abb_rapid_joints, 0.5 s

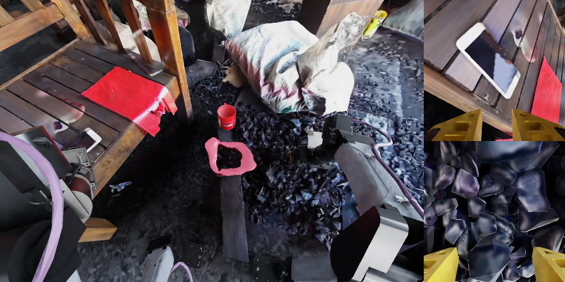R joints -11 104 77 -51 -3 -13, 372 -249 97, 21 1 -98, 3 -100 -1, 56. L joints 25 56 89 -70 -29 -75, 166 350 402, 42 73 -53, 72 9 69, 20. Camera 102 21 700, 45 14 -88, 16 -98 -7
T_ROB_R: MoveAbsJ [-11.0,104.2,77.1,-51.2,-3.0,-12.5], vmax, fine, tool0;
T_ROB_R: g_MoveTo 55.6;
T_ROB_L: MoveAbsJ [24.8,56.4,89.1,-70.4,-29.4,-75.3], vmax, fine, tool0;
T_ROB_L: g_MoveTo 20.2;

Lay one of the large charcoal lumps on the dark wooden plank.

T_ROB_R: MoveAbsJ [-10.5,104.2,75.1,-49.6,-2.3,-12.3], vmax, fine, tool0;
T_ROB_R: g_MoveTo 55.7;
